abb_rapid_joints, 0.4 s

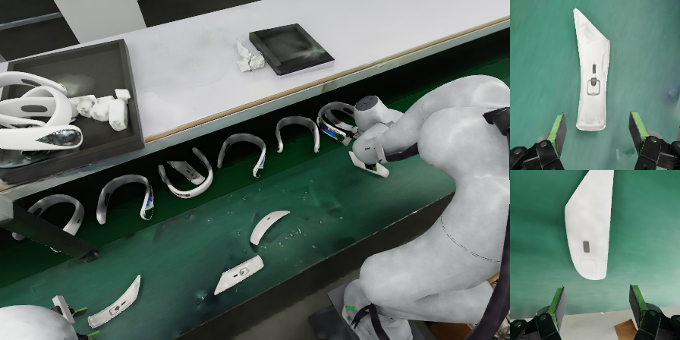R joints -35 19 2 -130 -47 139 -20, 399 -625 74, -23 -39 -89, 47 -85 25, 77. L joints 20 13 28 -141 -39 127 151, 315 514 65, 13 -48 -87, -94 -33 4, 77. Camera 84 86 952, 48 -23 -85, -43 -90 0
T_ROB_R: MoveAbsJ [-35.3,18.7,2.4,-129.6,-46.7,138.9,-19.8], vmax, fine, tool0;
T_ROB_R: g_MoveTo 76.8;
T_ROB_L: MoveAbsJ [20.2,12.9,28.4,-141.3,-39.0,127.5,150.8], vmax, fine, tool0;
T_ROB_L: g_MoveTo 76.7;

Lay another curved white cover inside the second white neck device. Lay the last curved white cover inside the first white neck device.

T_ROB_R: MoveAbsJ [-35.4,19.1,2.4,-129.4,-46.7,139.1,-20.0], vmax, fine, tool0;
T_ROB_L: MoveAbsJ [20.1,12.9,28.4,-141.3,-38.9,127.5,150.4], vmax, fine, tool0;
T_ROB_L: g_MoveTo 77.1;
